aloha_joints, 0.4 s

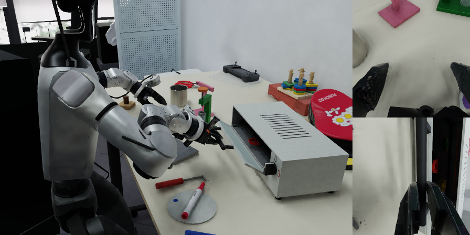R joints -49 -45 61 -37 -17 77 19, 348 -85 86, 80 19 -56, 59 -11 80, 11. L joints -5 52 15 8 -21 26 -53, 305 293 32, 69 -43 -58, -53 -84 -1, 83. Camera -17 -776 510, 30 85 -42, 94 -33 0
[-0.092, 0.908, 0.253, 0.147, -0.361, 0.457, -0.929, 1.00, -0.852, -0.787, 1.064, -0.654, -0.296, 1.338, 0.337, 0.14]

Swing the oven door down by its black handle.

[-0.092, 0.908, 0.253, 0.147, -0.361, 0.457, -0.929, 1.00, -0.776, -0.751, 1.061, -0.552, -0.256, 1.242, 0.320, 0.10]
